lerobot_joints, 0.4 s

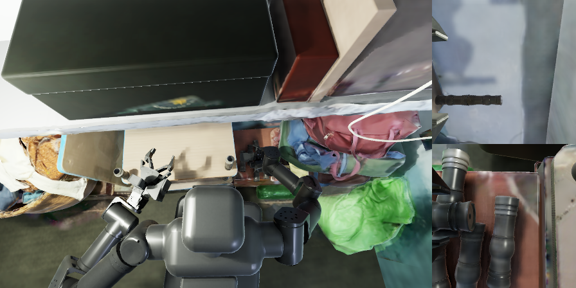R joints -26 -37 64 -73 20 26 55, 390 -261 -237, -1 7 -100, 100 3 -1, 48. L joints 71 49 31 -158 44 -3 10, 332 205 248, 91 -41 0, -41 -91 0, 83. Camera 63 -17 1113, 33 1 -94, -2 -100 -1
{"right_j1.pos": -26.0, "right_j2.pos": -37.2, "right_j3.pos": 63.6, "right_j4.pos": -73.4, "right_j5.pos": 20.3, "right_j6.pos": 26.5, "right_j7.pos": 55.4, "right_grip.pos": 46, "left_j1.pos": 71.3, "left_j2.pos": 49.3, "left_j3.pos": 30.8, "left_j4.pos": -157.7, "left_j5.pos": 44.5, "left_j6.pos": -2.5, "left_j7.pos": 10.4, "left_grip.pos": 79}

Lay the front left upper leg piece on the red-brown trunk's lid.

{"right_j1.pos": -26.4, "right_j2.pos": -46.4, "right_j3.pos": 61.2, "right_j4.pos": -93.7, "right_j5.pos": 20.5, "right_j6.pos": 36.6, "right_j7.pos": 63.4, "right_grip.pos": 46, "left_j1.pos": 71.3, "left_j2.pos": 49.3, "left_j3.pos": 30.8, "left_j4.pos": -157.7, "left_j5.pos": 44.5, "left_j6.pos": -2.5, "left_j7.pos": 10.4, "left_grip.pos": 80}
